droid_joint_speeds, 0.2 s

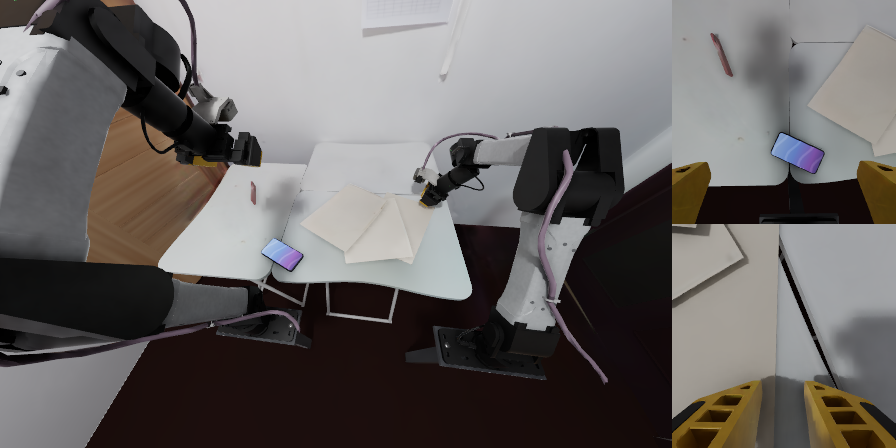R joints -1 130 96 -44 -25 -66, 473 -205 24, 19 43 -88, 93 -37 2, 27. L joints 12 76 97 -84 6 11, 268 315 317, 47 0 -88, 0 -100 0, 94. Camera -60 31 554, 59 12 -80, 12 -99 -6

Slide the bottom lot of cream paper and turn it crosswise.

[0.00, 0.00, -0.01, 0.01, 0.01, 0.00, 0.72, 0.00, 0.00, 0.00, 0.00, 0.00, 0.00, 0.00]
